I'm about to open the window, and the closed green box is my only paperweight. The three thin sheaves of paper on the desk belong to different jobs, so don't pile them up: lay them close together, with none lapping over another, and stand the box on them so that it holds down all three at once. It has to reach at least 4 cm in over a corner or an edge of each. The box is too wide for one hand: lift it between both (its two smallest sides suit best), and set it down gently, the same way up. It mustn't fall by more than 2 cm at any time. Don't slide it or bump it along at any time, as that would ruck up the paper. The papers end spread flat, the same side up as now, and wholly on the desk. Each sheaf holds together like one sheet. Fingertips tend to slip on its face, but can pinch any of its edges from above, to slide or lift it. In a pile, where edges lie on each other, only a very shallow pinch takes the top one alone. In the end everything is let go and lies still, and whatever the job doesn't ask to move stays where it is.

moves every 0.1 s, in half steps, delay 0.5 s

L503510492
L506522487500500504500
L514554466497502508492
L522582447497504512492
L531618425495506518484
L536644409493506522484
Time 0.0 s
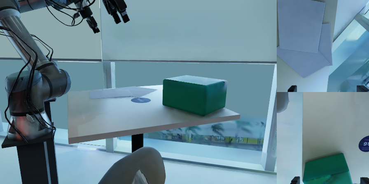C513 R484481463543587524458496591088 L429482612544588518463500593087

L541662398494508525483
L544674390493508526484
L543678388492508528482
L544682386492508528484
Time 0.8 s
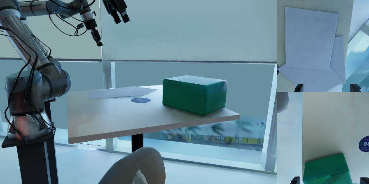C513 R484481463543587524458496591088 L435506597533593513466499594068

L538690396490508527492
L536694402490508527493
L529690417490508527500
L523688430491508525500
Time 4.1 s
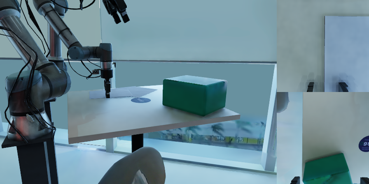C513 R484481463543587524458496591088 L449581563500600500477500597040

L500498500
L497496501
L497494501
L497492501
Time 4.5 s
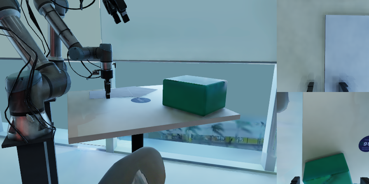C513 R484481463543587524458496591088 L449582563500600500477500597040

L500494500
L500492500
L501492498
L501494498500500500460
L501494498500500500460
L501496498500500500460
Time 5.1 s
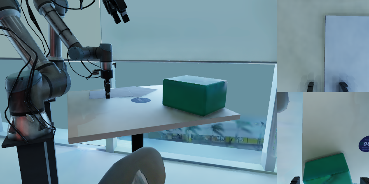C513 R484481463543587524458496591088 L449582563500600500477500597040

hold
L503498499500500500475
L503498499500500500490
L501498498500500500491
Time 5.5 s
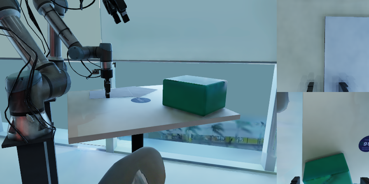C513 R484481463543587524458496591088 L449581563500600500477500597040

L500500500500500500491
L500500500500500500491
hold
hold
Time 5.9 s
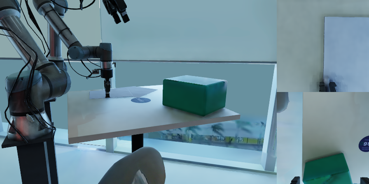C513 R484481463543587524458496591088 L449581563500600500477500597009

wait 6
L502492497
L502484494
L510470473
L517458454
L533458419
L544462390
L554472363
L557484347
L561492337
L562496331
